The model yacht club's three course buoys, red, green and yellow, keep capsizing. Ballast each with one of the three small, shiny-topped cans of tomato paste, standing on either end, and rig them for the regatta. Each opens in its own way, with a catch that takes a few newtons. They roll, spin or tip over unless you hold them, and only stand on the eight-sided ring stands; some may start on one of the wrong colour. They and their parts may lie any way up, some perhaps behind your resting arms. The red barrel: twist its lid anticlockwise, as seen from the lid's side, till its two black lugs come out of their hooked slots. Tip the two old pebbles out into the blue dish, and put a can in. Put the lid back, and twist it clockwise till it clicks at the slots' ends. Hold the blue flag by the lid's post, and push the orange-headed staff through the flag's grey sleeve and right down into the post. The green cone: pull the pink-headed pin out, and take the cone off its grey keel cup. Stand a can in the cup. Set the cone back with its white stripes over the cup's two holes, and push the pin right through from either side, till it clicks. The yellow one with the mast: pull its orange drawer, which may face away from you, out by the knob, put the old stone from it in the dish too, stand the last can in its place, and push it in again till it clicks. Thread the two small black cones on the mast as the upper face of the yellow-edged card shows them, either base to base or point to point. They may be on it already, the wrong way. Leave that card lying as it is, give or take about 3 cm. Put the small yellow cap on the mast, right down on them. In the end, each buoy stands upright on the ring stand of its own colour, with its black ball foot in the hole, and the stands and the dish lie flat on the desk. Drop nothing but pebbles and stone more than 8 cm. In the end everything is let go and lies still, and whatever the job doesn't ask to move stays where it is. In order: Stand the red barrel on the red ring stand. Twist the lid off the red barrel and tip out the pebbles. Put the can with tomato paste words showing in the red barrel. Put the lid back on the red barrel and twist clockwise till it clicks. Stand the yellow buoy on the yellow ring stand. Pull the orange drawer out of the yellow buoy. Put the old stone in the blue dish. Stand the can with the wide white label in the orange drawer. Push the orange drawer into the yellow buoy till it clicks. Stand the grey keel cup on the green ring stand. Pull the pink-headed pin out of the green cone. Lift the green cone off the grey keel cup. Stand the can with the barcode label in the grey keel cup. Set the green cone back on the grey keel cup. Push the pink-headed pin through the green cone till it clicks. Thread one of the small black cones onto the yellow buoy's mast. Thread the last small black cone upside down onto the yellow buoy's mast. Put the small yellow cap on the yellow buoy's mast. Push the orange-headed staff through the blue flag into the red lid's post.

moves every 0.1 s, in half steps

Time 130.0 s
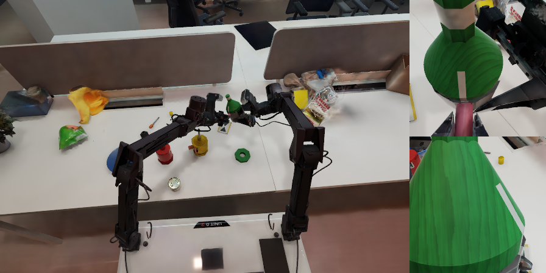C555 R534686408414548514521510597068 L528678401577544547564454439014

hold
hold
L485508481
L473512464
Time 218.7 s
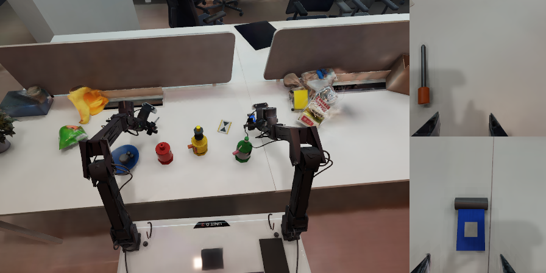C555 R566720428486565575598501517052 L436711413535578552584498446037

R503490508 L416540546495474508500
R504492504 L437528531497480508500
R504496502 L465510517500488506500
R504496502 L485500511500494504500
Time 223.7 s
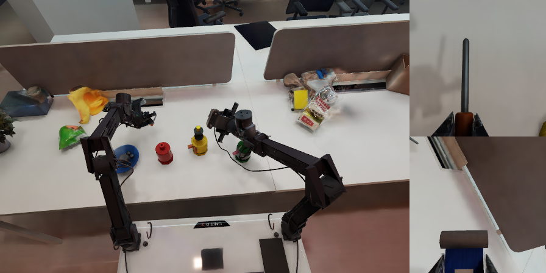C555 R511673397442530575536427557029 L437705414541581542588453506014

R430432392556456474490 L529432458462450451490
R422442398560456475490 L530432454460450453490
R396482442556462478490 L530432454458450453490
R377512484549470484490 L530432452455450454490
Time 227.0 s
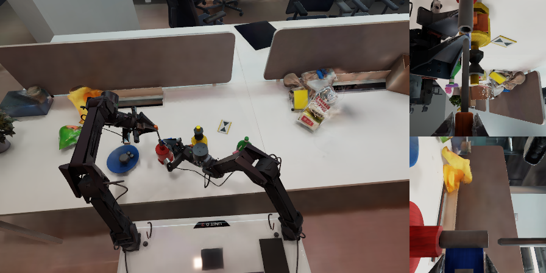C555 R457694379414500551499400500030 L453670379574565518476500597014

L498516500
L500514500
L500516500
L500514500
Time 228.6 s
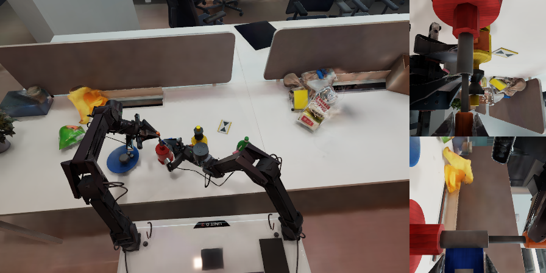C555 R457694379414501551499400500030 L453680379574565518476501597014

L498512500
L498514500
L500514500
L500514500
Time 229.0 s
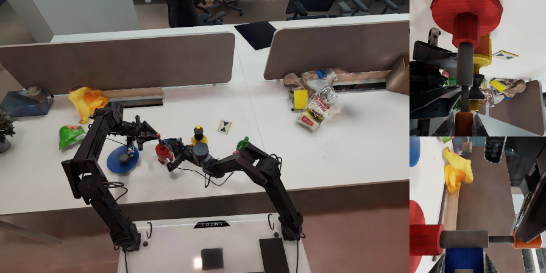C555 R457694379414501551499400500030 L453683379574565518476501597014

L500514500
L500512500
L500514500
L498516500
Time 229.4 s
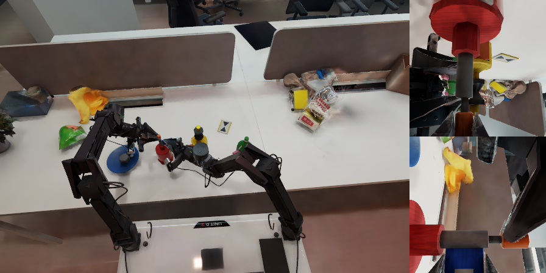C555 R457694379414501551499400500030 L453685379574565518476501597014

L500514500
L500506500
hold
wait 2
R500500500500500500521 L500502500502500500521
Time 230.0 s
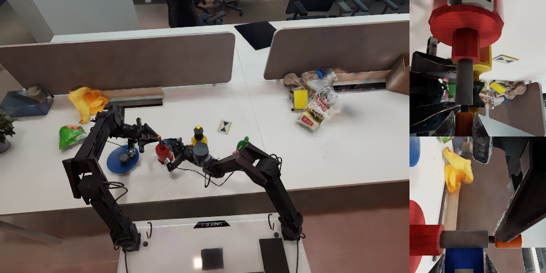C555 R457694379414501551499400500030 L453687379574565518476500597015

R500498500500500500521 L498502500502500500521
R500498500500502500518 L498502500500500500517
hold
R502502504
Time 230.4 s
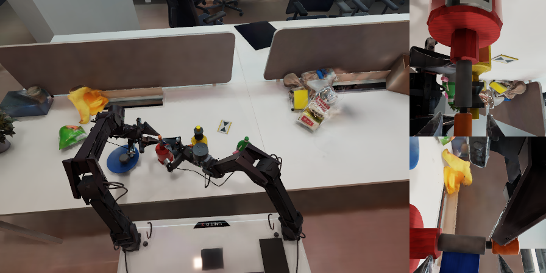C555 R457694378414501550499400500049 L453687379574565519476500597033

R502502504
R502504504
R502502504
hold
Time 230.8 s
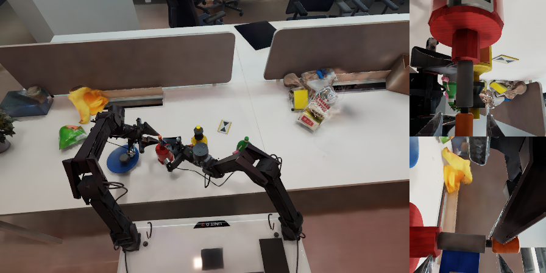C555 R457694378414501551499400500049 L453687379574565518476500597033

R521504490 L484486495
R540504479 L467470491
R546500476 L459466491
R540492477 L465472487
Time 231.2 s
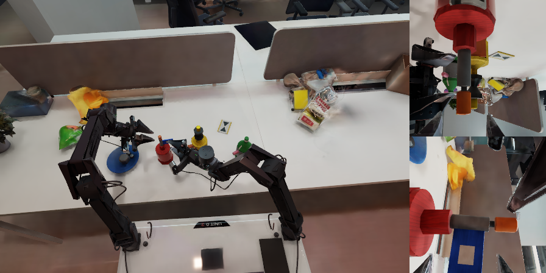C555 R464695375414502552498400501049 L447681378574565520475499597033

R523494484 L483486491
R507496492 L494496494
hold
hold
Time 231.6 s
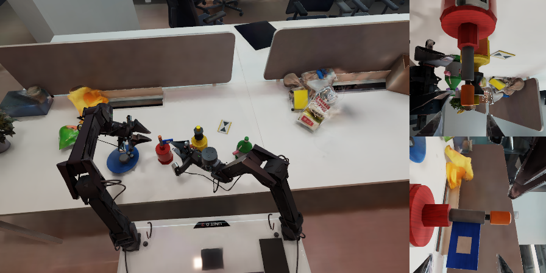C555 R466694374414501552499400500049 L445680377574565519476499597033

hold
hold
hold
hold
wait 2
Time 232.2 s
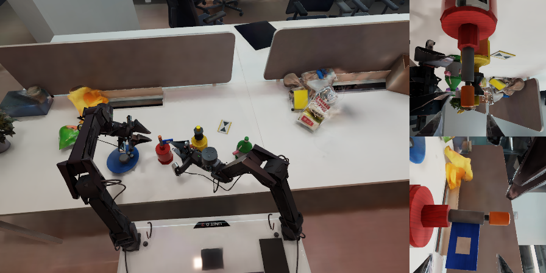C555 R466694374414501551499400500049 L445680377574565519476500597033

hold
hold
hold
hold
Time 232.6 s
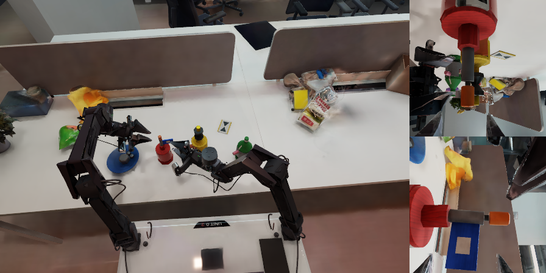C555 R466694374414501551499400500049 L445680377574565519476500597033

hold
hold
hold
hold
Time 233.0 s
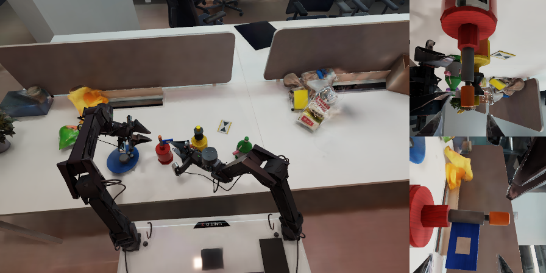C555 R466694374414501551499400500049 L445680377574565519476500597033

done
